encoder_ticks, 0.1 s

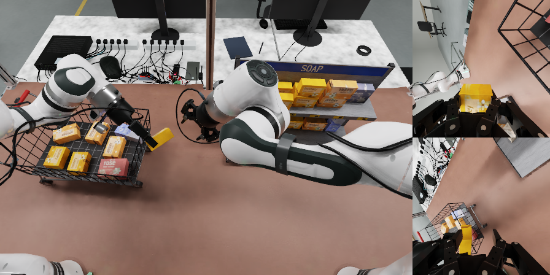R joints 47 8 6 -103 9 140 85, 426 64 381, 20 44 -88, -57 -68 -47, 68. L joints 1 1 -18 -119 -50 96 -131, 398 196 333, -44 -67 -59, 54 32 -77, 58. Camera -6 10 1011, 54 1 -84, 2 -100 0
2581,2141,2112,876,2153,3640,3012,68,2059,2063,1842,692,1474,3136,554,58

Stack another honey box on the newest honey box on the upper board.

2596,2116,2108,832,2116,3681,3083,68,2039,2104,1828,702,1433,3175,464,17
